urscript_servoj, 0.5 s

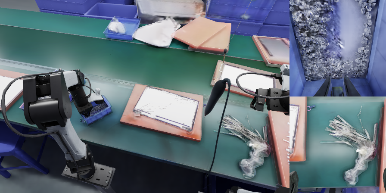R joints -12 77 98 -84 -5 -11, 274 -320 303, 45 0 -89, 2 -100 0, 98. L joints 26 98 61 -56 0 67, 250 405 42, -4 -1 -100, -65 -76 3, 15. Camera -121 3 719, 63 16 -76, 24 -97 0
servoj([-0.2045, 1.3443, 1.7045, -1.4706, -0.0923, -0.1967]) # right
rq_move(0) # right
servoj([0.4624, 1.7096, 1.0727, -0.9745, -0.0080, 1.1704]) # left
rq_move(216) # left

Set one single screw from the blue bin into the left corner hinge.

servoj([0.4605, 1.7253, 1.0412, -0.9036, -0.0045, 1.1686]) # left
rq_move(218) # left
